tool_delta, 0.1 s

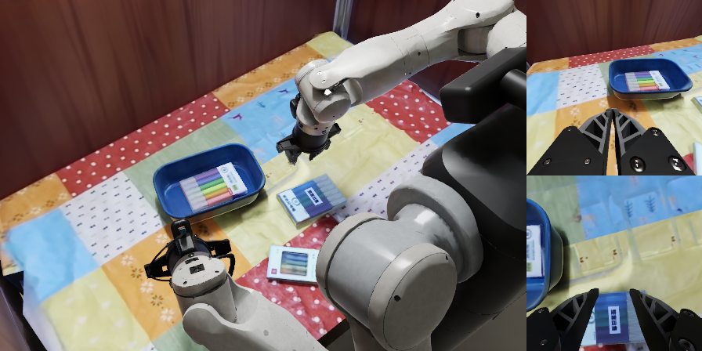R 92 849 731, -10 98 19, 91 1 40, 44. L -154 786 477, -28 58 76, 94 0 35, 0. Camera 933, 0 78 63, 100 0 0

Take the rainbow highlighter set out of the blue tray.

R509490501504501482500 L500500500
